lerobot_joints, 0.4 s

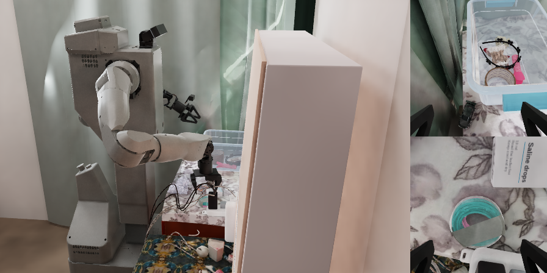R joints -48 -67 80 121 17 -40 70, 389 -236 66, 0 0 -100, 96 27 0, 85. L joints -53 1 21 -155 7 44 18, 278 289 226, 84 -6 -53, -8 -100 -1, 89. Camera 560 -1747 873, -11 93 -34, 99 12 0
{"right_j1.pos": -48.1, "right_j2.pos": -66.9, "right_j3.pos": 79.9, "right_j4.pos": 121.1, "right_j5.pos": 16.6, "right_j6.pos": -40.0, "right_j7.pos": 69.5, "right_grip.pos": 94, "left_j1.pos": -53.1, "left_j2.pos": 1.1, "left_j3.pos": 21.3, "left_j4.pos": -155.0, "left_j5.pos": 7.2, "left_j6.pos": 44.2, "left_j7.pos": 18.4, "left_grip.pos": 99}

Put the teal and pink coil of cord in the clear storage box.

{"right_j1.pos": -46.5, "right_j2.pos": -65.4, "right_j3.pos": 80.9, "right_j4.pos": 118.9, "right_j5.pos": 16.9, "right_j6.pos": -40.0, "right_j7.pos": 67.4, "right_grip.pos": 95, "left_j1.pos": -53.1, "left_j2.pos": 1.1, "left_j3.pos": 21.3, "left_j4.pos": -155.0, "left_j5.pos": 7.2, "left_j6.pos": 44.2, "left_j7.pos": 18.4, "left_grip.pos": 99}
